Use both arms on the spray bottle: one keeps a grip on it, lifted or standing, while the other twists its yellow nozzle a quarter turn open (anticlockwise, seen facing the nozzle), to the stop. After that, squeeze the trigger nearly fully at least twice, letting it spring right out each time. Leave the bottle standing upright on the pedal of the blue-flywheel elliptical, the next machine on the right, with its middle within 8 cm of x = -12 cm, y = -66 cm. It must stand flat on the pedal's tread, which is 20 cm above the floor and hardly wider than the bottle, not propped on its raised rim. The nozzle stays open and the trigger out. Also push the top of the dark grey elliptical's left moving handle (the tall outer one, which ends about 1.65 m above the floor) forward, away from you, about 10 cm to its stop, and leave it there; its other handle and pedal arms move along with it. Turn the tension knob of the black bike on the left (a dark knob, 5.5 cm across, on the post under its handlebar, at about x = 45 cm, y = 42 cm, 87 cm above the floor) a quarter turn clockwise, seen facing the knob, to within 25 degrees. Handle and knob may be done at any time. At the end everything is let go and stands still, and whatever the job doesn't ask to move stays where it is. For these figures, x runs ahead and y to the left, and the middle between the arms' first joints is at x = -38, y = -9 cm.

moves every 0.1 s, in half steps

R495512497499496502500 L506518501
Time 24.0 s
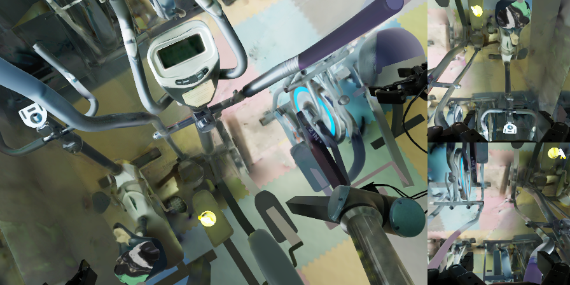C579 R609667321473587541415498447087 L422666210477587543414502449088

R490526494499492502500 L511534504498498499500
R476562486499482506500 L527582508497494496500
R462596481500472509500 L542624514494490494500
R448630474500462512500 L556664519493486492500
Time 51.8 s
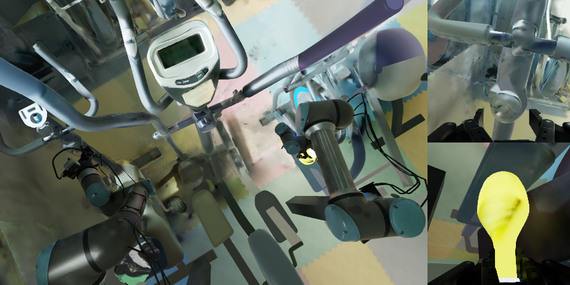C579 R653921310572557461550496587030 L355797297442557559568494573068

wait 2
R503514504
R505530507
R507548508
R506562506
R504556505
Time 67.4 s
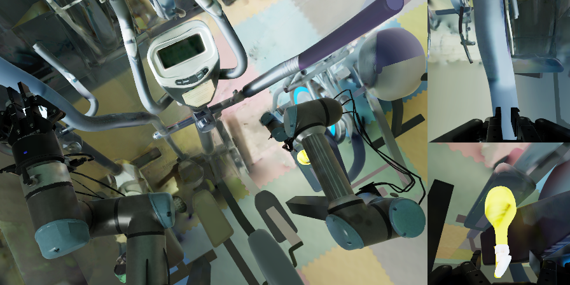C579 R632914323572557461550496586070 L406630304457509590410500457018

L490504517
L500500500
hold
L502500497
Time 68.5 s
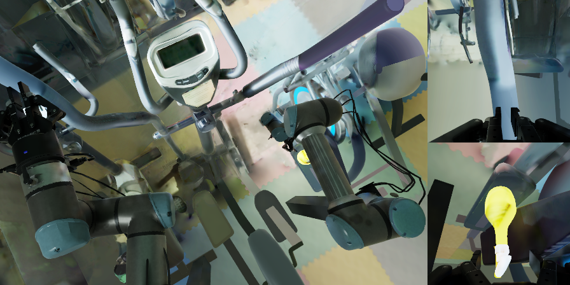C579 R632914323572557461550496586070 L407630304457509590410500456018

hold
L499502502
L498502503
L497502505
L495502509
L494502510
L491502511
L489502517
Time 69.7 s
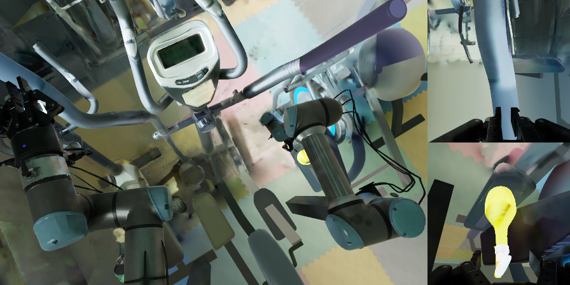C579 R632914323572557461550496586070 L405631307457508590410500457018

L479510538
L478510540
L477512542
L476512544
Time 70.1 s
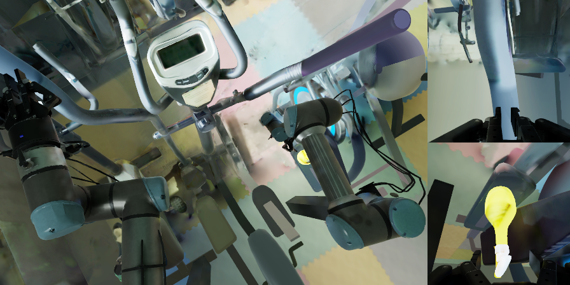C579 R632914323572557461550496586070 L403631311457508590410500457018

L476512544
L476512544
L475512541
L477512537
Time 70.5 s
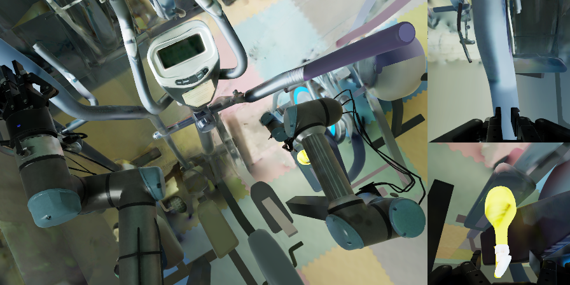C579 R632914323572557461550496586070 L401632316457508590410500457018

L478512536
L480512532
L482512529
L484510525
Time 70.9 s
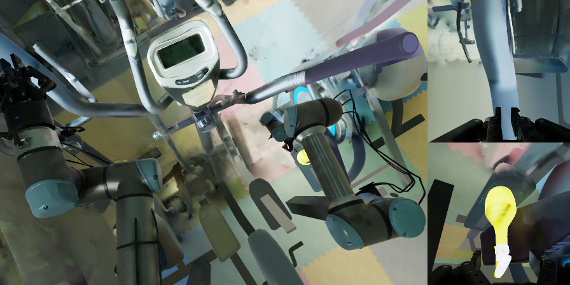C579 R632914323572557461550496586070 L399633320457508590410500457018

L483510523
L485510519
L487508516
L489508512
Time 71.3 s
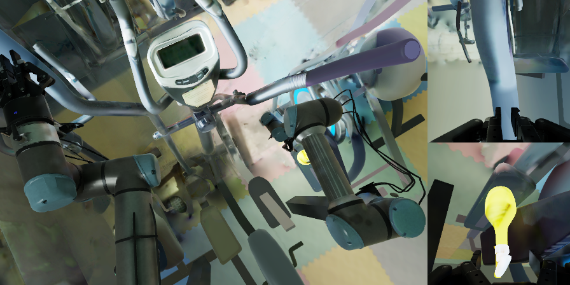C579 R632914323572557461550496586070 L398633322457508590410500457018

L491506509
L492506507
L493506505
L494506503
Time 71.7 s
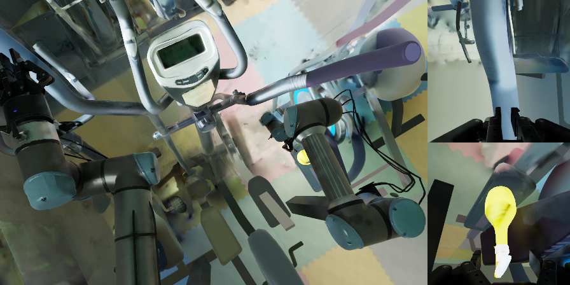C579 R632914323572557461550496586070 L397633323457508590410500457018

L495506502
L495504502
L495504502
L495504502
L495506502
L495506502
L494506503
L494506503
L494506503
L494506503
L494506503
L494506503
L494506503
L494506503
L494506503
L493506505
L491506504
L491506504
L492506502
L492506502
L492506502
L492506502
L492506502
L492506502
L492506502
L491508504
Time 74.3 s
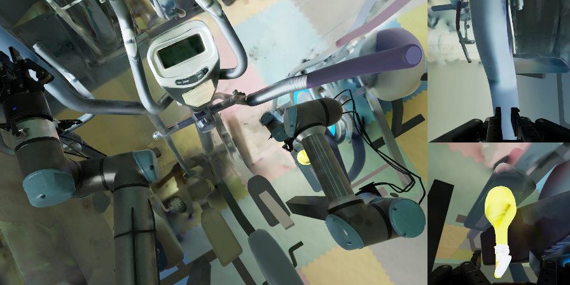C579 R632914323572557461550496586070 L397634325457508590410500457018

L491508504
L491508504
L492508502
L500500500
hold
L507500492
L508498490
L508498490
L506496494
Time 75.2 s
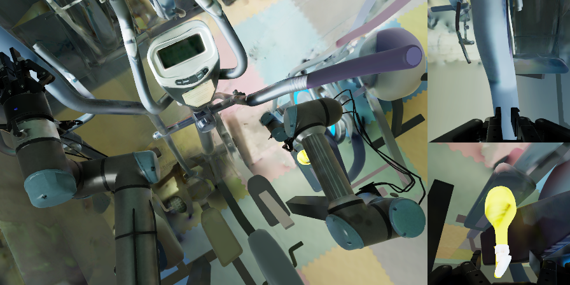C579 R632914323572557461550496586070 L397634324457509590410500456018

L504498497
hold
hold
L509498484502502501511
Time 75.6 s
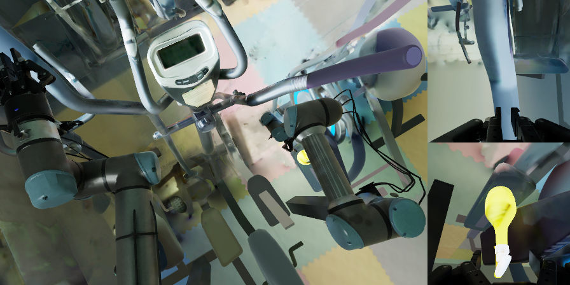C579 R632914323572557461550496586070 L398634324457509590410500456018

L515496469502502501511
L534492427502502501540
L551488391500500500540
L561486374500500500540
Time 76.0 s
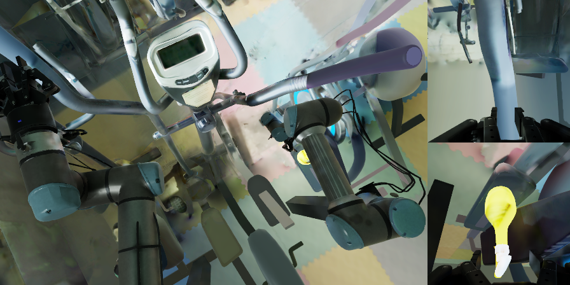C579 R632914323572557461550496586070 L400633318457508590410500457029

L564486364500500500540
L554490386500500500540
L543492410500500500535
L529496440501500498527
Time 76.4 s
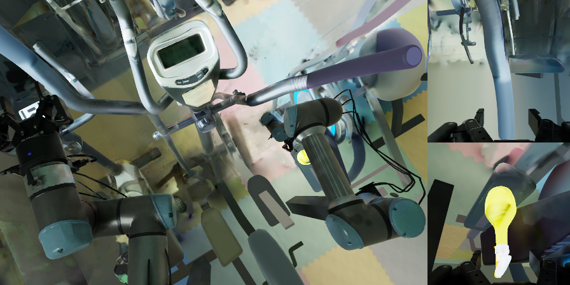C579 R632914323572557461550496586070 L408631302457508590410500457070

L515498465501500498521
L508498482501500498514
L502500492
hold
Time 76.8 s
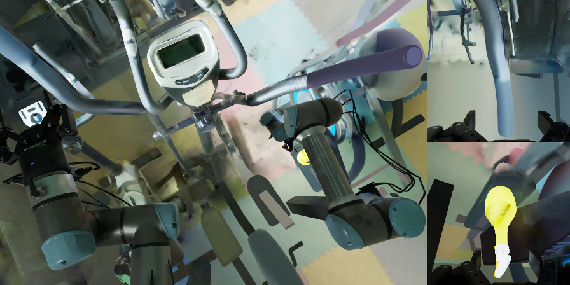C579 R632914323572557461550496586070 L409631299457508590410500457088

hold
hold
hold
hold
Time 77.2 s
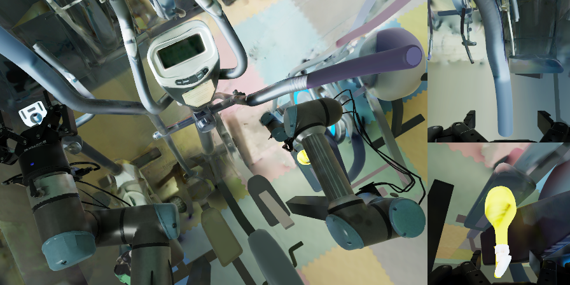C579 R632914323572557461550496586070 L409631299457508590410501457088

hold
hold
hold
hold
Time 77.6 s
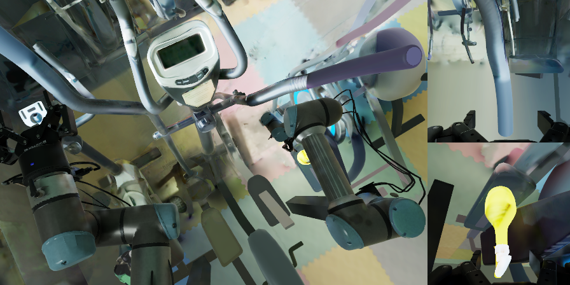C579 R632914323572557461550496586070 L409631299457508590410501457088

hold
hold
hold
hold
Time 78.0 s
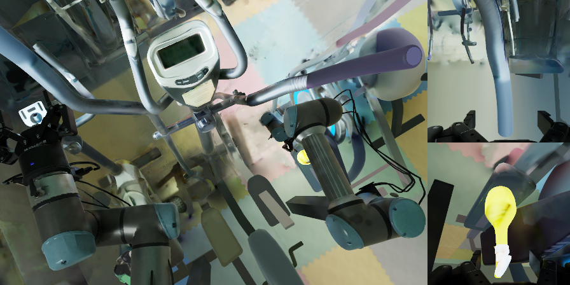C579 R632914323572557461550496586070 L409631299457508590410501457088

done
